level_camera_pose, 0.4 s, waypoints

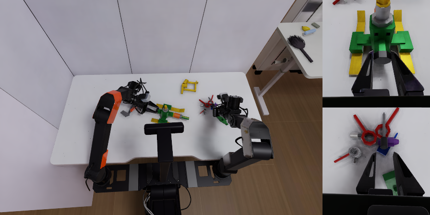R 334 868 487, -12 72 68, 98 1 17, 28. L -18 878 474, 89 38 -24, -26 0 -97, 29. Camera 921, 1 87 49, 100 -1 0
R584717372488572568598501517028 L495719369589538476474500403029

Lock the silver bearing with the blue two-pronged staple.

R582722379488569571599501516027 L495719369589538476474500403023
